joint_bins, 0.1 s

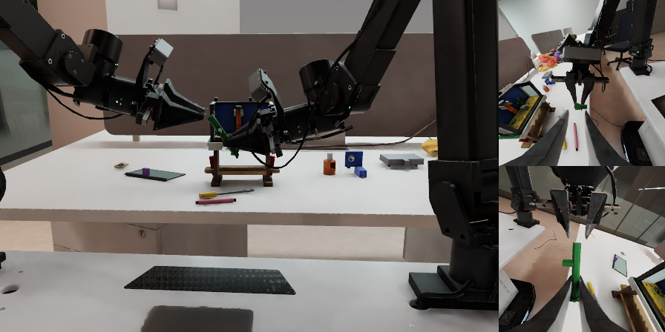R joints 27 99 46 24 -60 -43, 281 6 129, -2 97 -26, 97 8 25, 10. L joints -17 75 36 11 58 42, 263 62 178, 16 -96 -24, -96 -9 -25, 24. Camera -474 -85 264, 97 8 -23, 8 -100 0

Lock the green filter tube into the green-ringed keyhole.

128 128 128 128 128 128 0 127 132 128 134 129 127 67
